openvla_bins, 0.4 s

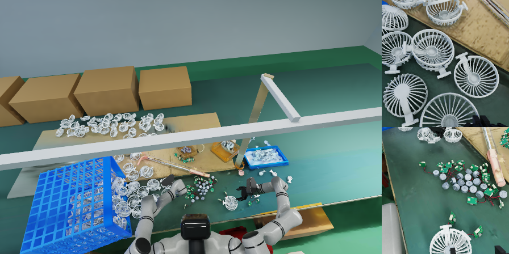R 333 472 1230, -54 44 72, 24 -74 63, 61. L -145 484 1342, -26 35 90, 74 -52 42, 4. Camera 1393, -3 -66 -75

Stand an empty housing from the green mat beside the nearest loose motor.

128 128 128 128 128 128 255 126 119 117 128 128 128 0
